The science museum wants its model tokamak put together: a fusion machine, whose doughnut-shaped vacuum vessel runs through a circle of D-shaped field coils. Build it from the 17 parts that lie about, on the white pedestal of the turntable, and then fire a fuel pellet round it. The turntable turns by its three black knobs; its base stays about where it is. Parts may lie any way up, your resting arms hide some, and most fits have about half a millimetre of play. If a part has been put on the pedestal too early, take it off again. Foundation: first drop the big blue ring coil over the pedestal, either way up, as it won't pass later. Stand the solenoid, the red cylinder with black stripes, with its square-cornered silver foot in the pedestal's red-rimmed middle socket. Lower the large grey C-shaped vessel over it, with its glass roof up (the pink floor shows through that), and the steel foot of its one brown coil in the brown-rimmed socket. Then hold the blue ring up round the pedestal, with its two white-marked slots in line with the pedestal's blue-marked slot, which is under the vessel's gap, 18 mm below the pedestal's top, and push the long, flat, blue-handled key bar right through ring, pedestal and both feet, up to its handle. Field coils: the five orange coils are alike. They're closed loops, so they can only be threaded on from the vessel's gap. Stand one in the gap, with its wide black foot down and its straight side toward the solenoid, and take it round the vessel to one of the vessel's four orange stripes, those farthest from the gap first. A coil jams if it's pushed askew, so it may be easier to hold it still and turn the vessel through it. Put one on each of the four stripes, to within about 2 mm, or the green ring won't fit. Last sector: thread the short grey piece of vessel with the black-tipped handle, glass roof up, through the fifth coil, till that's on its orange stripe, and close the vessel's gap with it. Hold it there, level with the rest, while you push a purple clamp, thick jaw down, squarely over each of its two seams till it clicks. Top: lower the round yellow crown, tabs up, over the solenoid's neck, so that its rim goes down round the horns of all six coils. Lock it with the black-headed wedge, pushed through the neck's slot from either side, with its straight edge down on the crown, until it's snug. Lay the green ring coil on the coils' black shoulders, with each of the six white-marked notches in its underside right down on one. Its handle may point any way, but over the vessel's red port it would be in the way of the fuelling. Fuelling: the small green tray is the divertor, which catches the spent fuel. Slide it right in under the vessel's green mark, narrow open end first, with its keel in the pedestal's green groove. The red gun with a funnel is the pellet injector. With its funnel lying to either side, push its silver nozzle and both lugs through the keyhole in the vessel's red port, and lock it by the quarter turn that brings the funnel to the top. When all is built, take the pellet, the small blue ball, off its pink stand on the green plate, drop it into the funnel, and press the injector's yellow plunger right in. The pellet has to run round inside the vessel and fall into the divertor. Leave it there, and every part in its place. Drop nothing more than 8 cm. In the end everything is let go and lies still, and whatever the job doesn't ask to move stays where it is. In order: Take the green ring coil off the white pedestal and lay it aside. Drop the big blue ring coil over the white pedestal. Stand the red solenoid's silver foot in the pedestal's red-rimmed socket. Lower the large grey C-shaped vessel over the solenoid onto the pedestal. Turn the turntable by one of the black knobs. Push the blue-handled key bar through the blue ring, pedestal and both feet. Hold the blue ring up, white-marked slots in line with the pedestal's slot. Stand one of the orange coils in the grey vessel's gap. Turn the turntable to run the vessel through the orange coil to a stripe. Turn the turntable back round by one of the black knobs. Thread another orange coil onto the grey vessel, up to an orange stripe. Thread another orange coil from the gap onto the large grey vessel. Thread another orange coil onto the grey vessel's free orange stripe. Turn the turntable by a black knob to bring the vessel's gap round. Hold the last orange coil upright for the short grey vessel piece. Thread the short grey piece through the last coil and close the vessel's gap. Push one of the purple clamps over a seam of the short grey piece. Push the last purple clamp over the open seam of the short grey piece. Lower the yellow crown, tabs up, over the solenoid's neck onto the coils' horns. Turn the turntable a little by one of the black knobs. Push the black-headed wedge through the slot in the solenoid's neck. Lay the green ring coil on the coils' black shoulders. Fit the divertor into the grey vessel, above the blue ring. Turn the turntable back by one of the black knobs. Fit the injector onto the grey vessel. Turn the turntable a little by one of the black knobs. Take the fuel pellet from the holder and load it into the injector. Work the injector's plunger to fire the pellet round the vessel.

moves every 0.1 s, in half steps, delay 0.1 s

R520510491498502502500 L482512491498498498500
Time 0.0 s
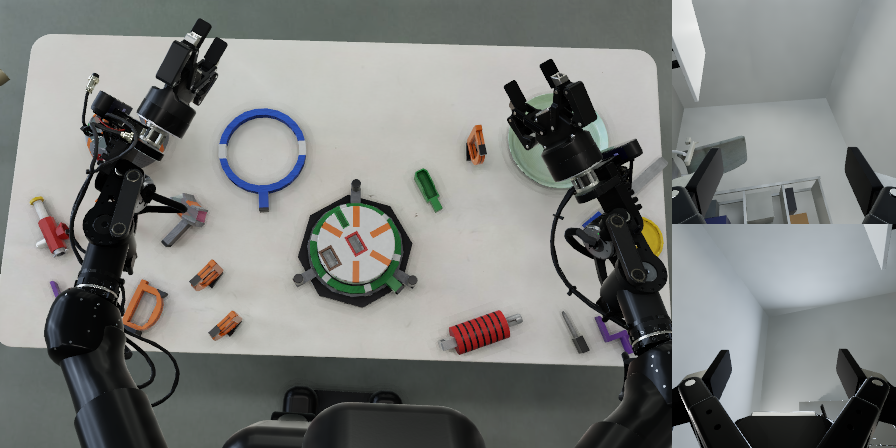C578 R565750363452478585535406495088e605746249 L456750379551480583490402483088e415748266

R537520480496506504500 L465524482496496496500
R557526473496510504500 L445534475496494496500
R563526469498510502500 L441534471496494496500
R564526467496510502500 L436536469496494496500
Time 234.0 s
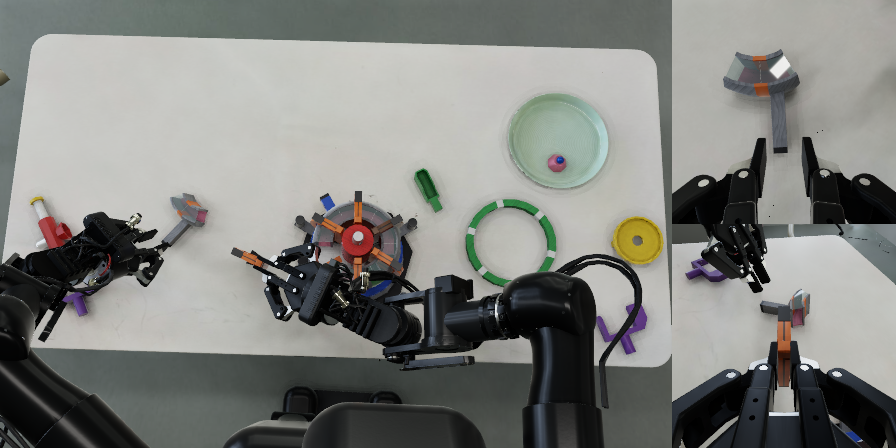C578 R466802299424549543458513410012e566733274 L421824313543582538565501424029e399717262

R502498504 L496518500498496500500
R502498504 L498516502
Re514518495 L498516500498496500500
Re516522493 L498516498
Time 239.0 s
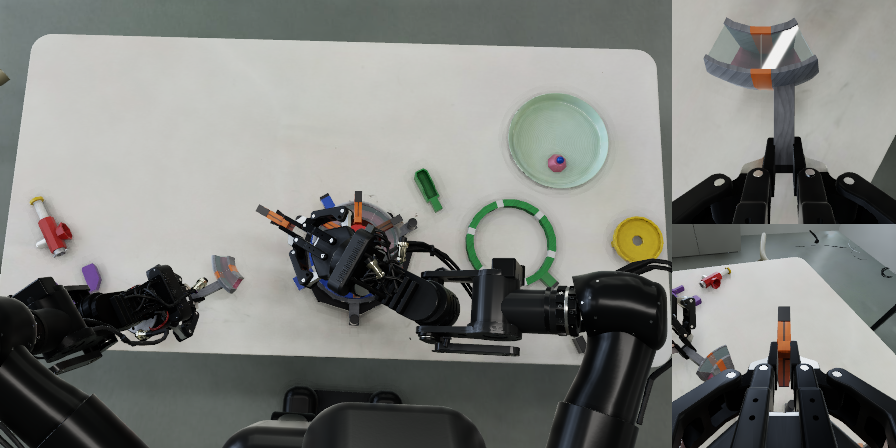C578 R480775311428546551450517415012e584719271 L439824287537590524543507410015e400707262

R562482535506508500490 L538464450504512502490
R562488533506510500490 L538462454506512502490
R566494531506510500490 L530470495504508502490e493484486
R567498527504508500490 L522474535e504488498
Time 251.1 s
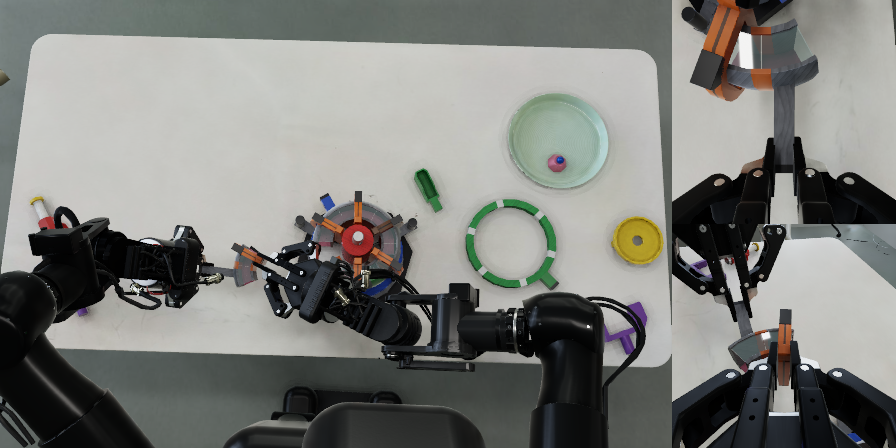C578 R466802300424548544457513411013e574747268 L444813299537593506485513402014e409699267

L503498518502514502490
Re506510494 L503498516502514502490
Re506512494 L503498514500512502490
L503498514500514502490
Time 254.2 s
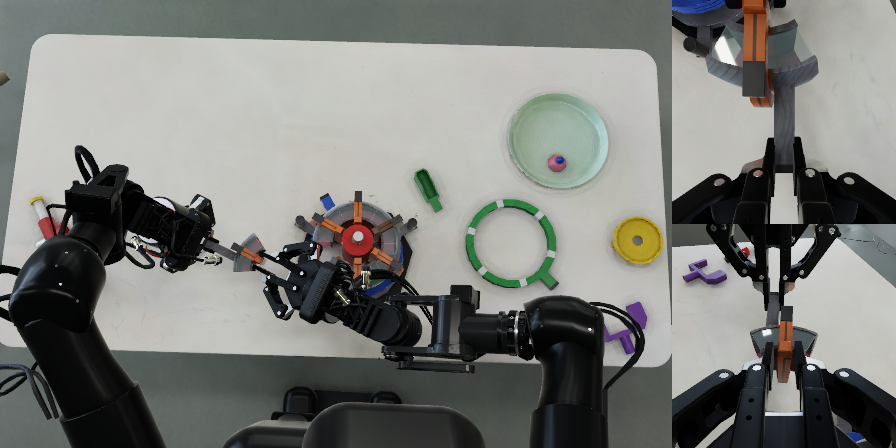C578 R467801299424548544457513411020e576748267 L446810308534594496454513412015e421701275

R533480482
R535480484
R535472484498498500500 L500486496500494500490
R537464488496496500500 L500470494500490500490
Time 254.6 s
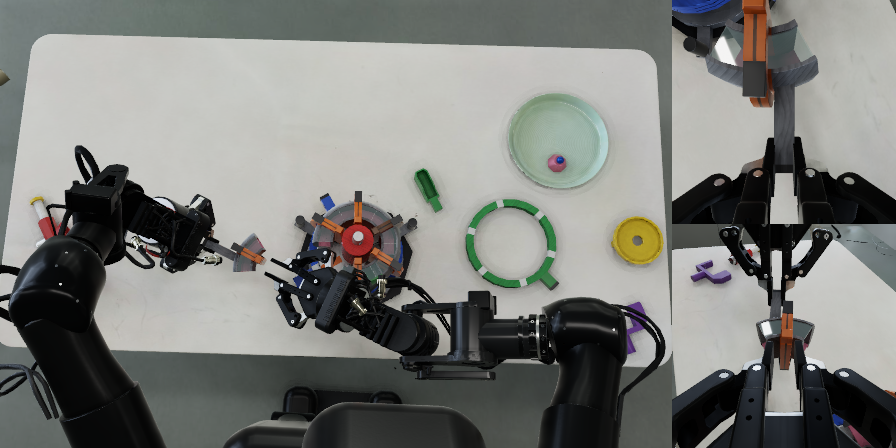C578 R473797296423548543457513411020e582745266 L446810308534594496455512412015e421701274

R548456492496492498500 L501464488500486500490
R558456493496490496500 L503466480498484500490
R562456497496488496500 L507466476498484500490e505456482
R568468501494490490512 L511472479498484500490e511460485
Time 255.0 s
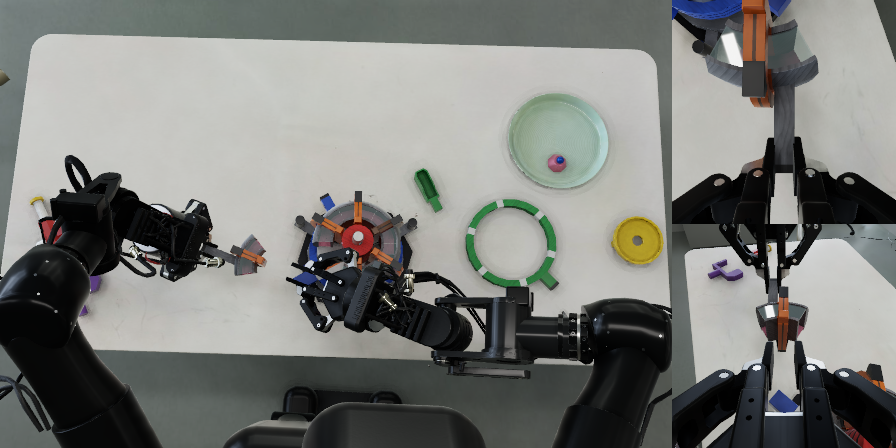C578 R483788293421551534465509407020e594735264 L447803304535594498466511407015e419693270

R574480506493494484512 L513480479498484500490
R574482506495494484508 L513482479498484500490
R575490510495498482500 L515484481498484500490
R575502516493502480500 L517486485500484498490
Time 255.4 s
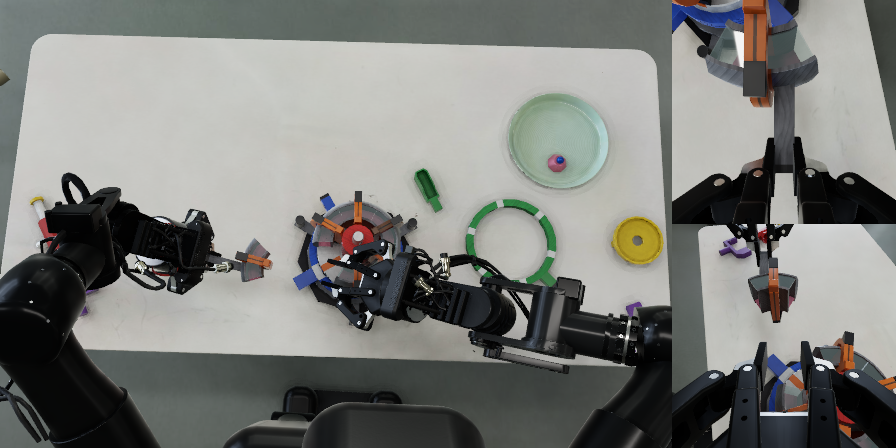C578 R497785293425560528470508405032e602725260 L449800300535594500476509403015e420688268

R573506516493502478500 L517486485498482498490
R545504514497502486500 L510490492498490500490e514484495
R545504512497506488500e513488487 L512492493500492500490e516484497
R561512509493508482500 L516492491498486500490
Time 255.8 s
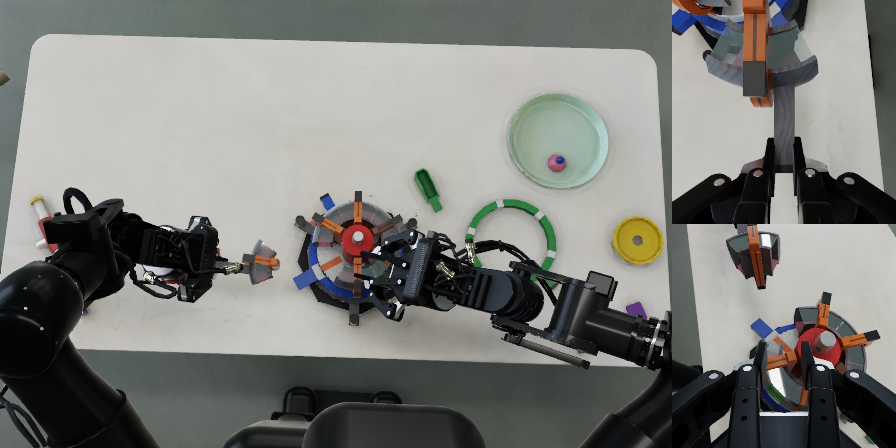C578 R510787295435571527470508405032e606717257 L453798297536593504487509401015e421684266

R571512517493508478500 L517490487498484500490
R543506512497504488500 L510494494500492500490
R545506510495506488500 L512494495498490500490
R561512509491510482500 L518492495498484500490
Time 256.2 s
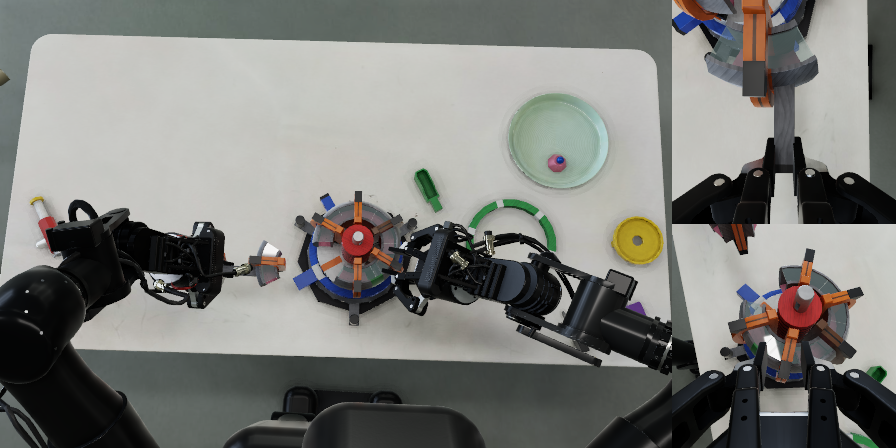C578 R521789297444579526467507406032e609714254 L455796295535593505497507400015e422682264

R573512514493512480500 L522492493498486500490
R542506508495506488500 L512494495500492500490
R544506508495508488500 L512496497500492500490
R562510505493512484500 L516496495498486500490
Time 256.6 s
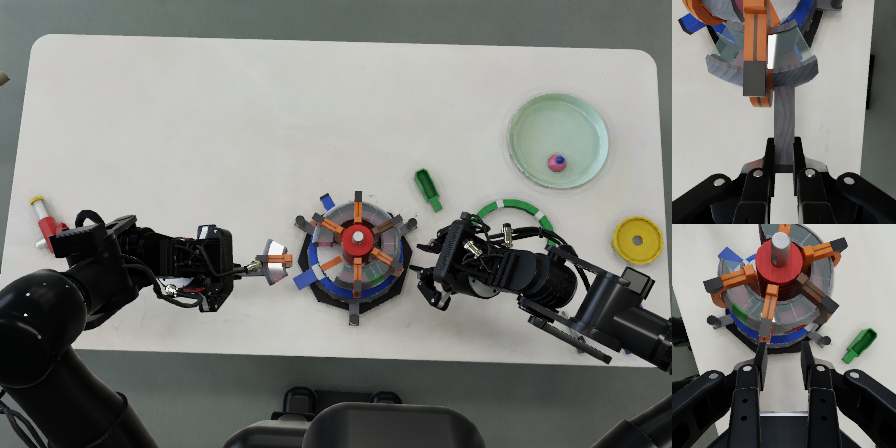C578 R532791299455586525462507408032e610711252 L459795294535593508505506400015e422681264

R574512506491514480500 L520496493498484500490
R544506504493508488500 L512498495500492500490
R542504504494508490500 L512500495498492500490
R562508499491512486500 L514500495498486500490
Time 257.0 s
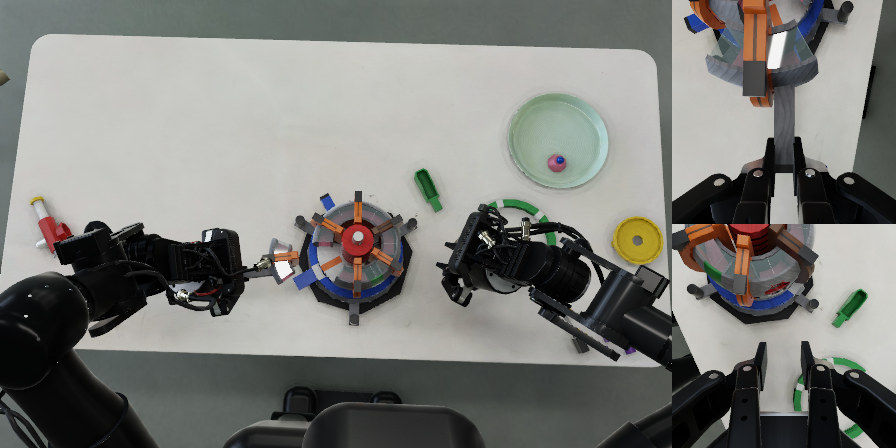C578 R543793300466591523456506410032e611709251 L461795293534593509515505401015e423680263

R576510502491516482500 L518500491498484500490
R546506502494510490500 L512500493498492500490
R544504498494510492500e498474494 L512504493498492500490
R562506493491514488500e498468492 L514506491498486500490
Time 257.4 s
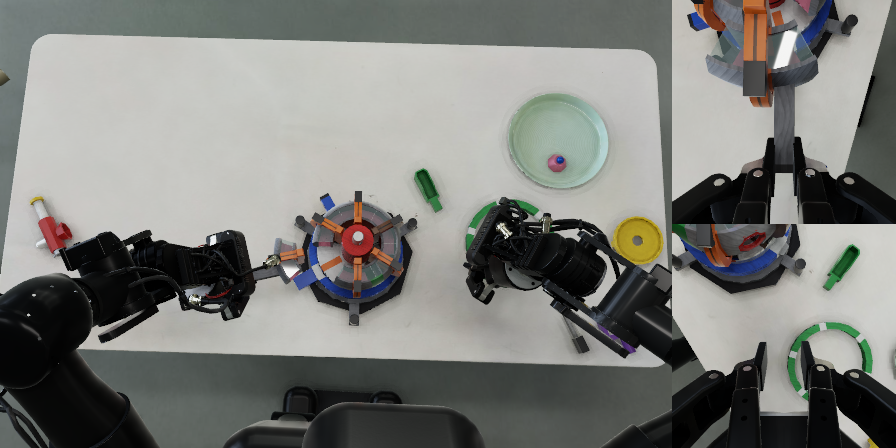C578 R554795299476595519449505414032e611707249 L464795293534593512524504403015e424680264

R576504496489516485500 L515508483498484500490
R544502498494510490500 L509506488498492500490
R544502496494510492500 L511510487498492500490
R559504487490514490500 L515514485498486500490
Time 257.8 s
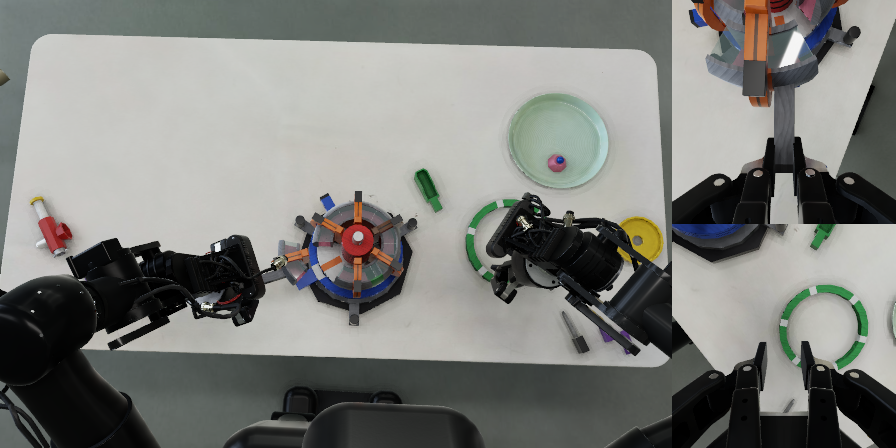C578 R565795298485598516443504418032e611703248 L467796291533593514532503405015e425680264

R577506486489518487500e500476490 L517516477496484500490
R546502492494512492500e494474496 L509510486496492500490
R544500492494512494500 L517516487496492500490
R557502485492516492500 L527526489498486500490
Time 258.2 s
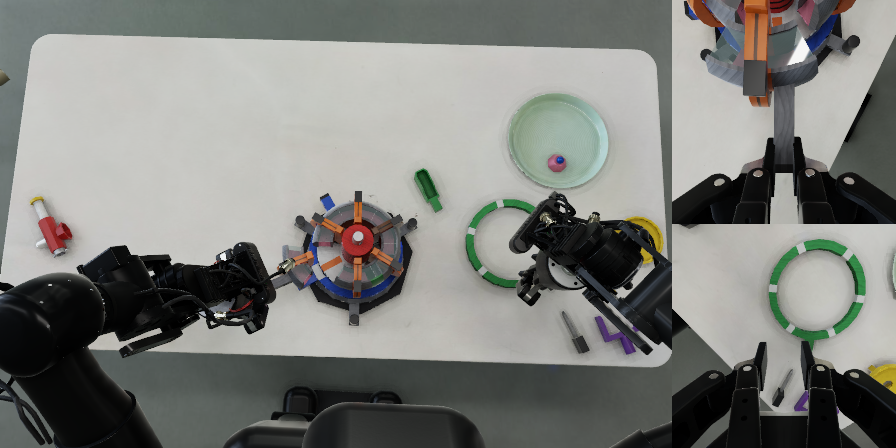C578 R576796296492599510435503424032e611700246 L470799288532593515541501409015e426682266

R573504478489520489500 L533530482498486500490
R543502488494512494500e492478498 L519520487498494500490
R541502488494512496500e490476498 L522520501
R559500481490516492500 L531526515
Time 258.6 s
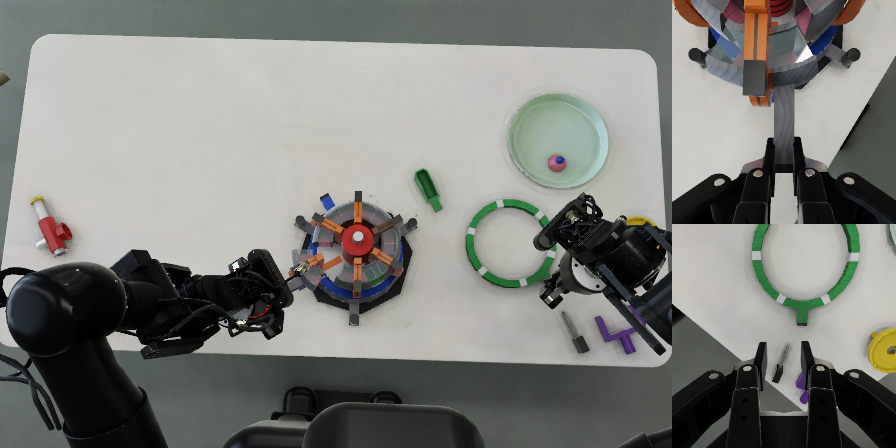C578 R587797293498600505427502431032e612698244 L475803286531594517548500412015e430686270

R569502477490520490500 L537530518
R543502486494512494500 L522518509
R541504482494512496500e492484500 L508506504
R555506475492518494500e490480500
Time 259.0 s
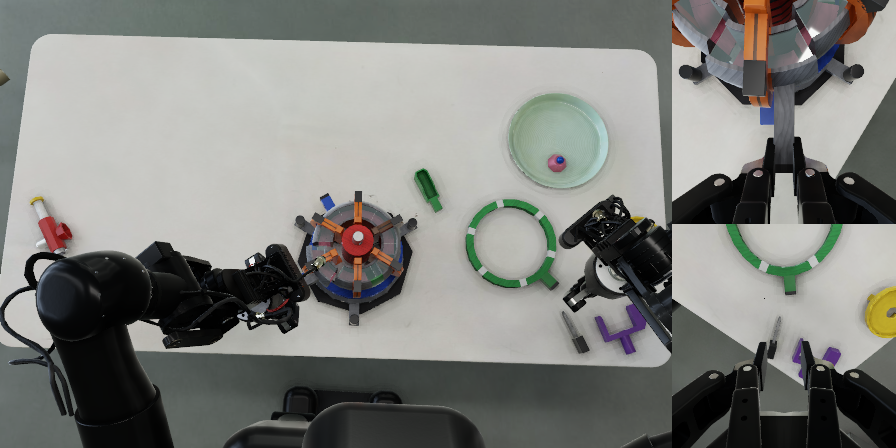C578 R598798289503600499420501439032e612696243 L480807289531594517547500412015e435690273

R569506471490520492500
R537502484496512496500
R541508482496512496500
R551518470492516496500e492494508
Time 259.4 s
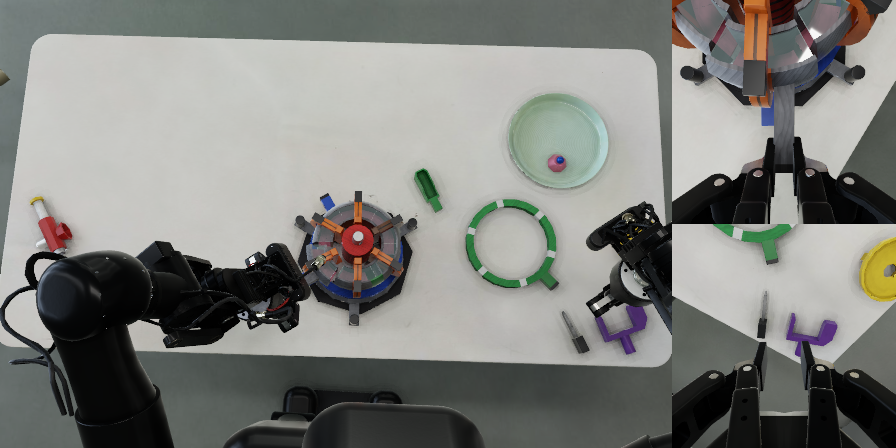C578 R609799284506600493414501449032e611694243 L480807289531594517547500412014e435690274

R566522463490520494500e489496515
R558530467490516494500
R549542472492512496500
R542550464492512498500
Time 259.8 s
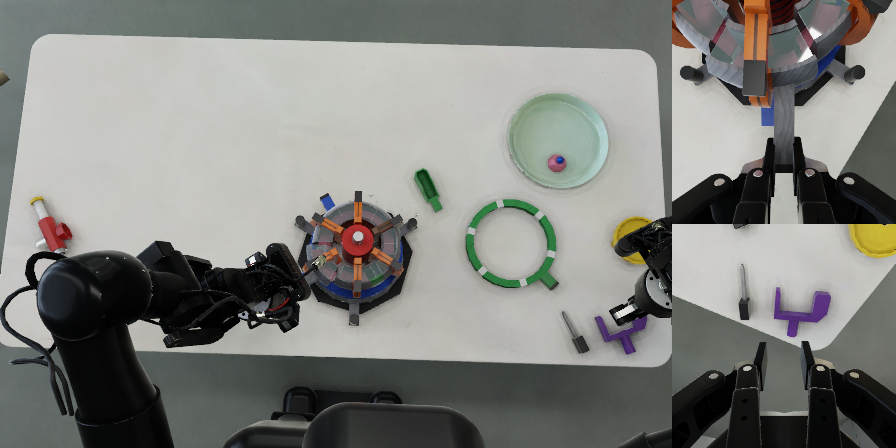C578 R619804278507599487409501459032e610696245 L480807289531594517547500412014e435690274

R534558466492510498500
R527564469494508498500e497538526
R519562471496506500500
R515540477496504500500
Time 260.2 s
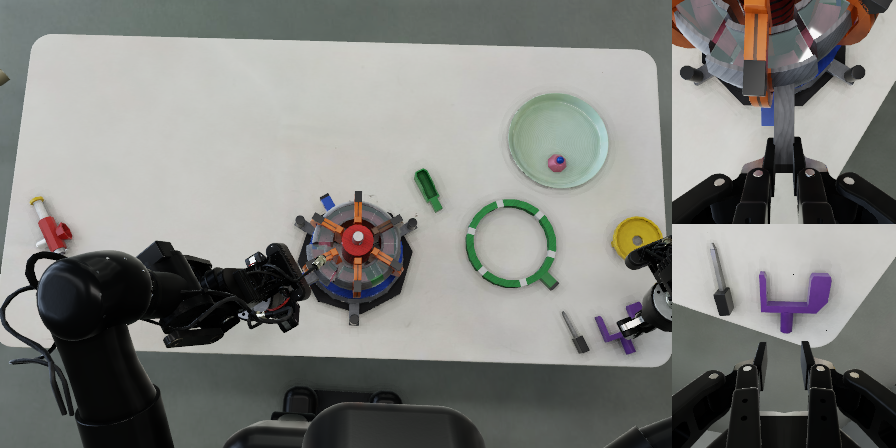C578 R626816273507598483406500465032e610702249 L480807289531594517547500412014e435690274

R509534484
R502536492
R502534490
R502528492498502500500
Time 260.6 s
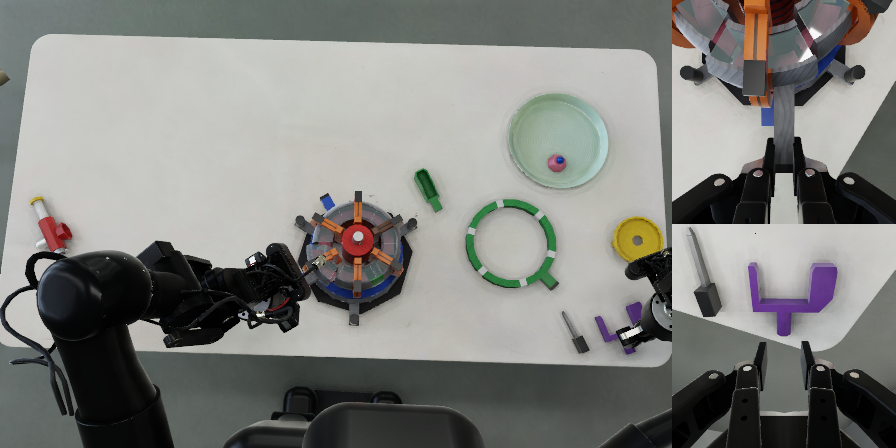C578 R628824269506598481406500467032e611708251 L480807289531594517547500412014e435690274

R502522494
R500518494
R500516496
R500516496
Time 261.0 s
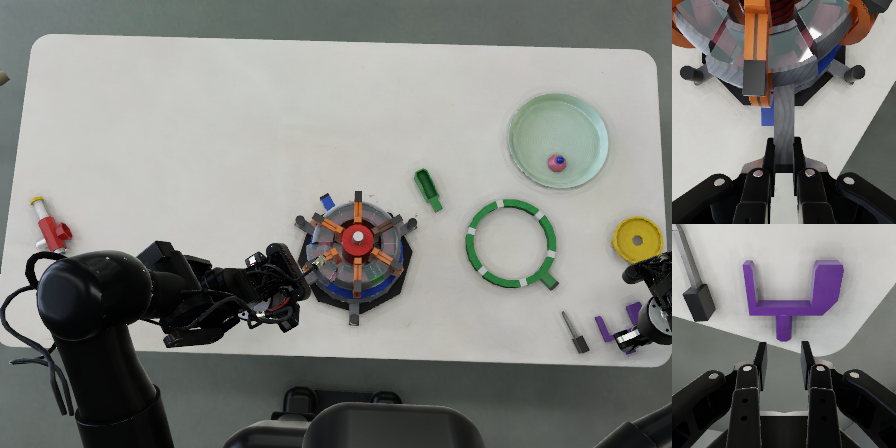C578 R628827268506598481405499468032e610711252 L480807289531594517547500412014e435690274

R500516498
R500516496
R498510498
R498504500
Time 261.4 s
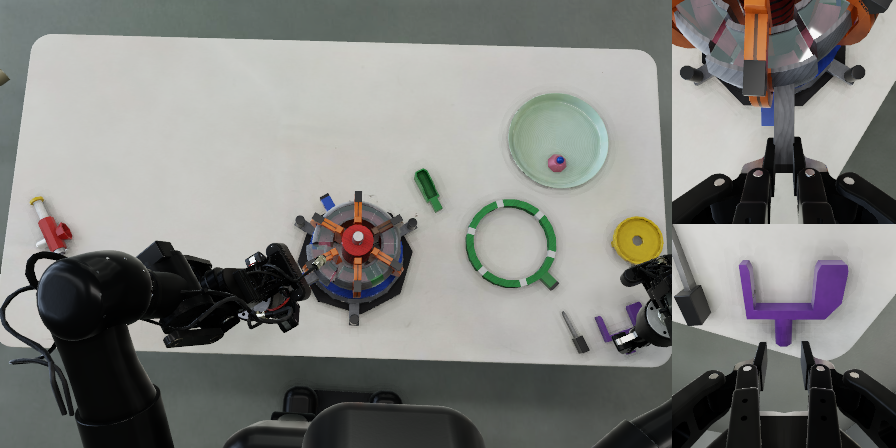C578 R629830268506598481405500468032e610713252 L480807289531594517547500412015e435690274

hold
hold
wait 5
L502502500502500496490
L504502502504500492490
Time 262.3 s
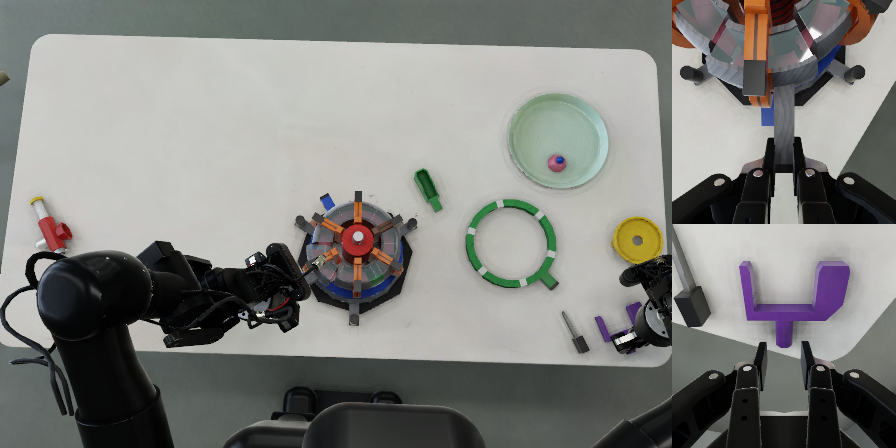C578 R628830268506598481405500467032e610713252 L481807289532593517547500412015e435690274

L502504502502498494490
L502504502
L504502504
L508502506
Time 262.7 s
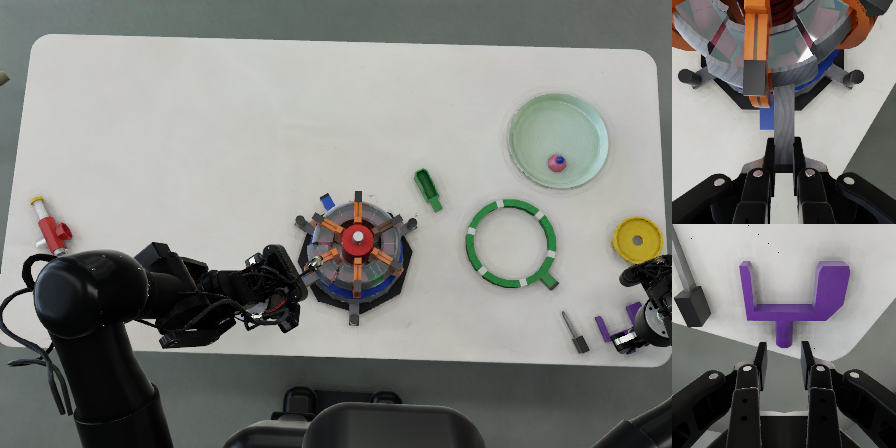C578 R628830268506598481405500467032e610713252 L481808289534592518548499412015e434691274

L508502506
L508502506
L508506504
L506508502
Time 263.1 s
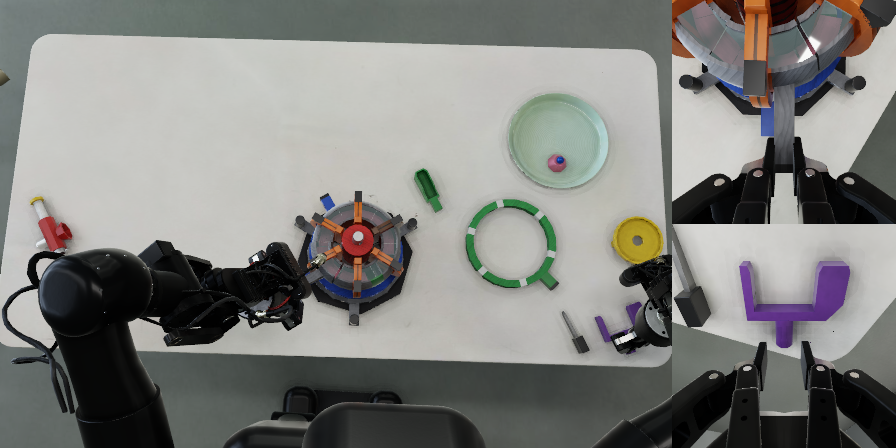C578 R628830268506598481405499467032e610713252 L482808290534592518548499412015e435692275

L504506502
L502500504
hold
hold
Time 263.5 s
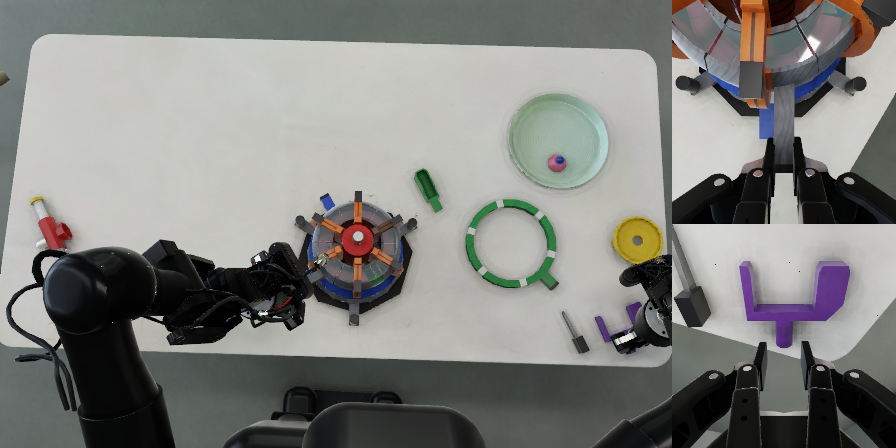C578 R628830268506598481405499467032e610714252 L483809290534592518548499412015e435693275

R500514498
R502530496
R504534492
R504532492
R502524494
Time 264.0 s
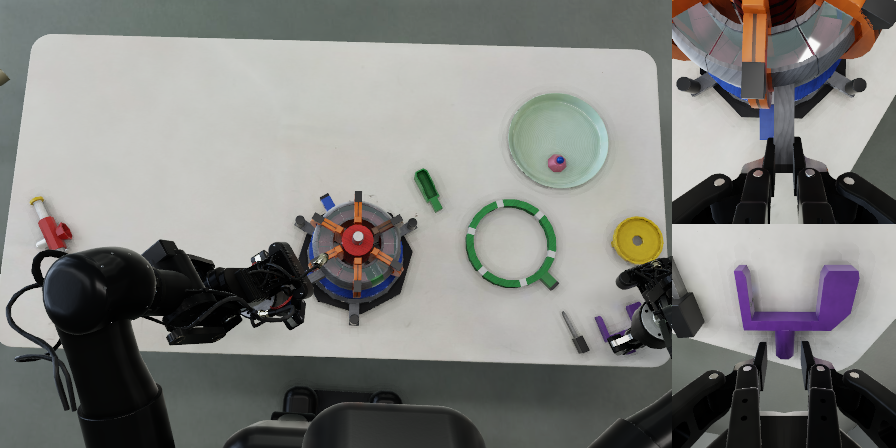C578 R628836267506598481405499468032e610718253 L483809290534592518548499412015e435693275

R502520494
R504510498
R502504498
R502500500500500500467
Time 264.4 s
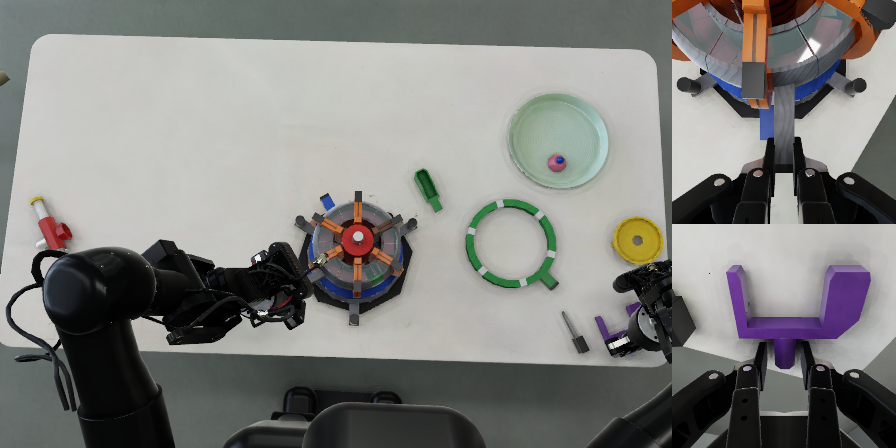C578 R629838266506598481405499468032e609721254 L483809291534592518548499412015e435693275

R500500500500500500467
R500500500500500500480
R500500500500500500483
R500500500500500500483
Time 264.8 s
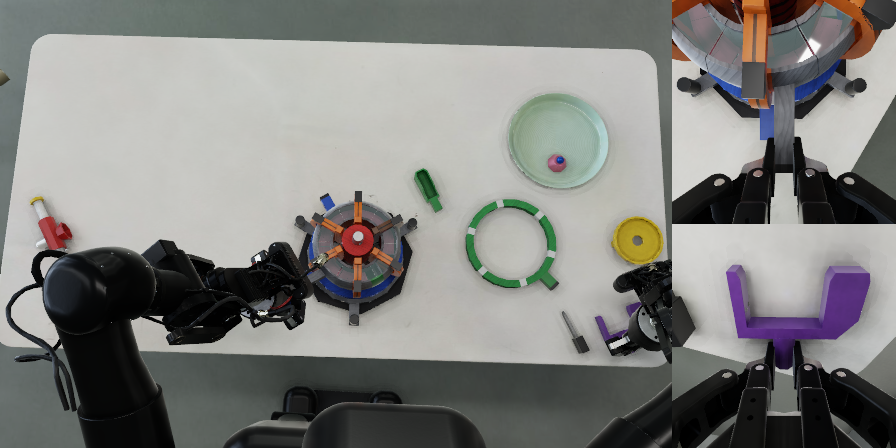C578 R629838266506598481405499468017e609720254 L483809291534592518548499412015e435693275

R500500500500500500483
R500492500
R500482500
R504470500
R506462498
R506476500
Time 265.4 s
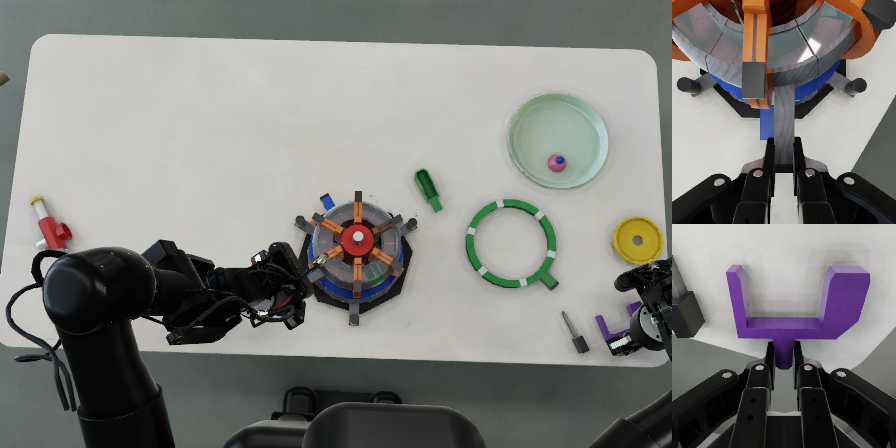C578 R628834266505598480405499467017e610717253 L483809291534592518548499412015e435693275

R506490502
R504498498
R504498498
R504498498
R504498498
hold
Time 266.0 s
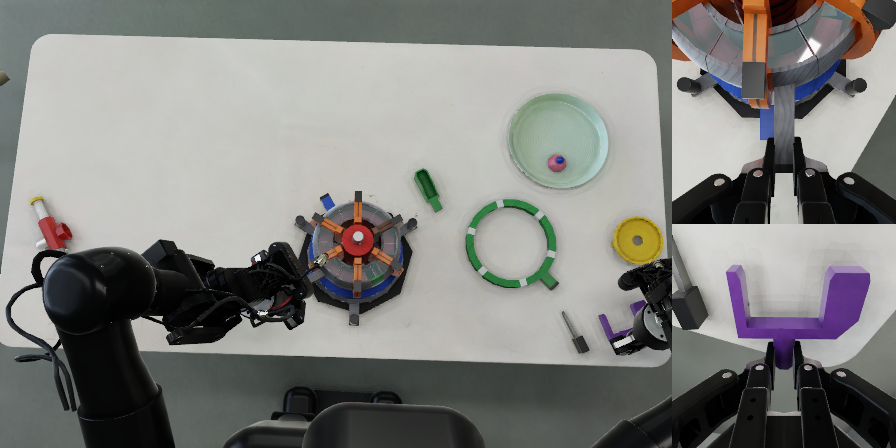C578 R628833267506598481405499468017e610714252 L483809291534592518548499412015e435693275

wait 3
R487488489498502504490
R473476479496504508490
R453478472497508516490
R438484469497508522490
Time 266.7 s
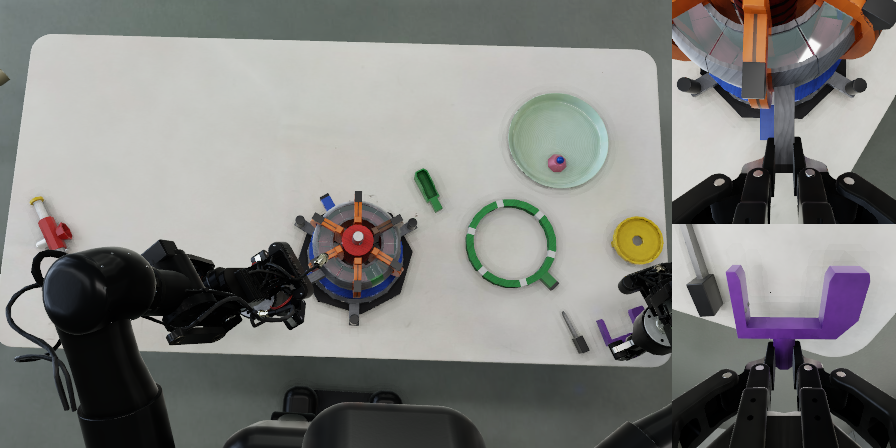C578 R625830263501598479405495470017e611712250 L483809291534592518548499412015e435693275

R434488467497510522490
R433486473499508522490
R431484477499508524490
R431484483499508524490
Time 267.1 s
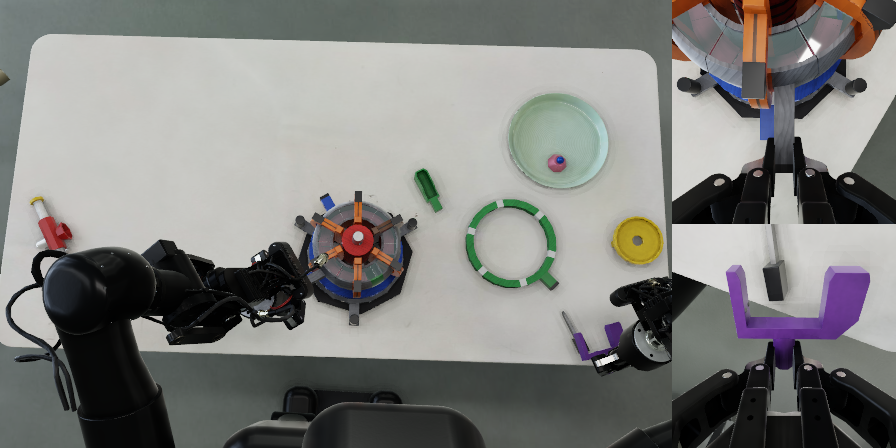C578 R612827257485596477405479475017e614709246 L483809291534592518548499412015e435693275

R431478485501506522490
R429474485503506522490e516488465
R429472487503506524490e518492463
R435466487503506522490
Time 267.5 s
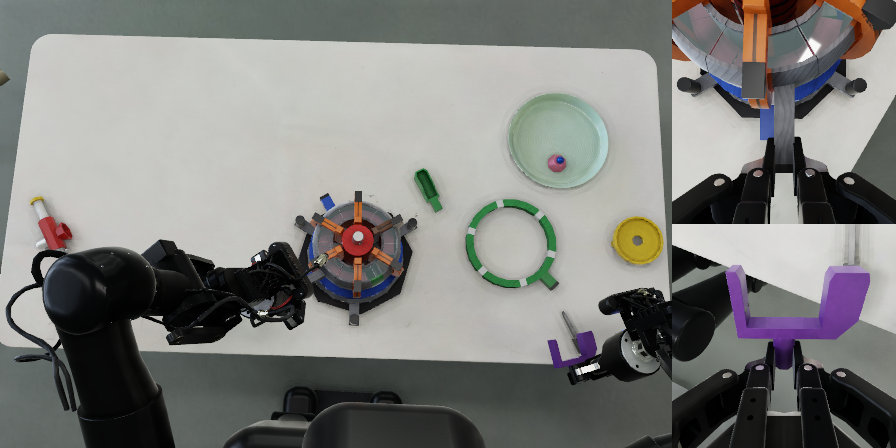C578 R598822253469593479409464479017e616706241 L483809291534592518548499412015e435693275

R437462487503504520490
R437458491503504520490
R462474498503502514490
R460476500505500514490
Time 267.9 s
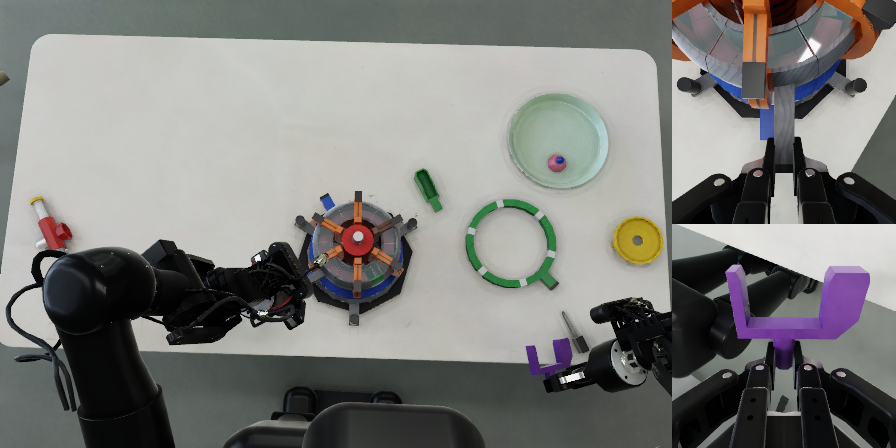C578 R586815250456588481414453481017e619704234 L483809291534592518548499412015e435693275

R446470497505498516490
R434462495505496520490
R432484499505492520490
R428506504503490520490
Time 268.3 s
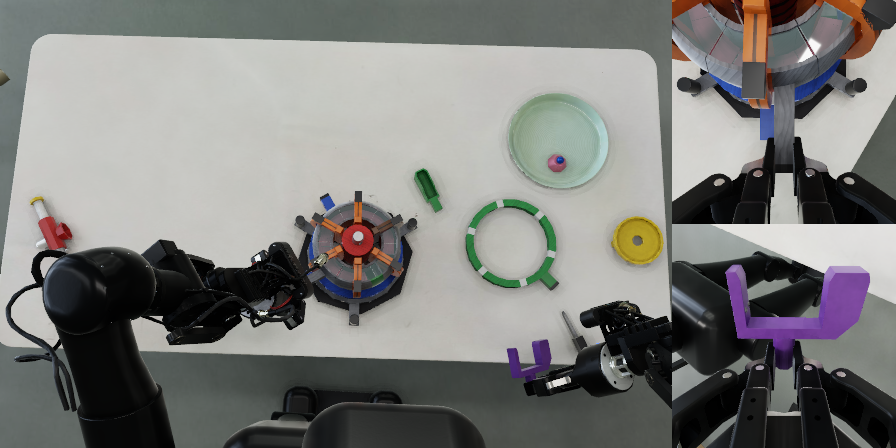C578 R574810250445582483421443477017e619704233 L483809291534592518548499412015e435693275

R424516498499488518490
R454512496498492510490e495526526
R454512496499494512490e497530520
R438514499499496518490
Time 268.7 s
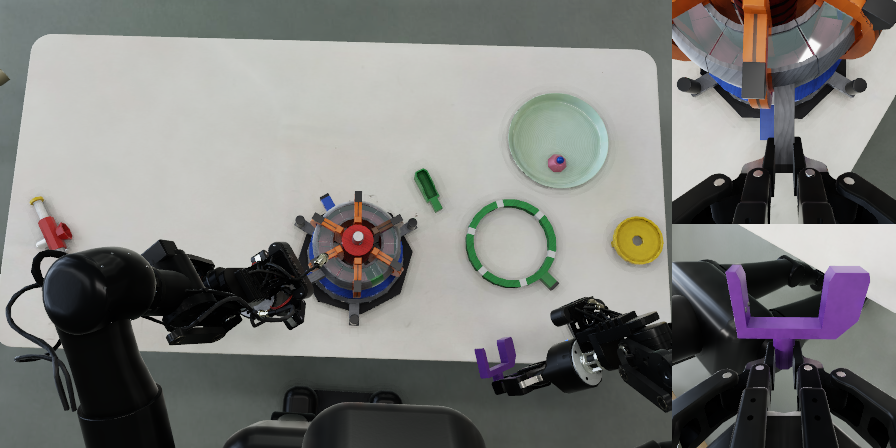C578 R563812250439577480428436472017e617708239 L483809291534592518548499412015e435693275

R424514498497494520490
R454508496499496512490
R452504496499498514490
R436504499499500520490
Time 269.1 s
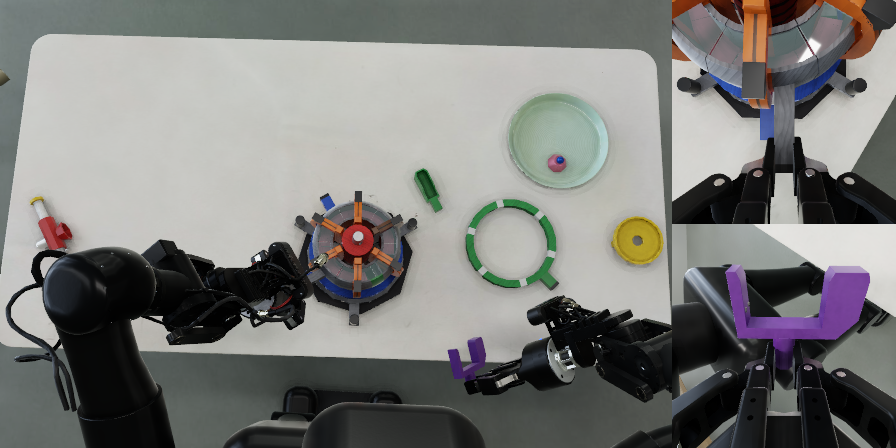C578 R552814250432570478436428471017e615714245 L483809291534592518548499412015e435693275

R422504496499500522490e491550516
R452504494499500514490e498536504
R452500496499502514490
R436498501499504518490
